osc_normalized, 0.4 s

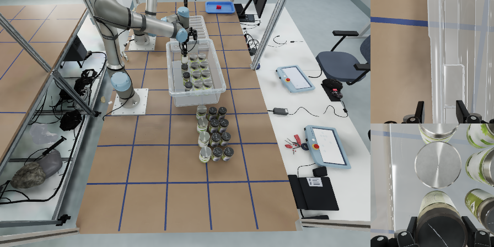R 417 -1 152, 0 0 -100, 10 -100 0, 58. L 432 801 97, 0 -1 -100, 9 -100 1, 44. Camera 427 -1133 997, -1 50 -87, 100 -1 -2

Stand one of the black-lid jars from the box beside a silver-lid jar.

[-0.002, -0.043, 0.222, 0.000, 0.000, 0.000, 0.60, 0.000, 0.000, 0.000, 0.000, 0.000, 0.000, -0.01]
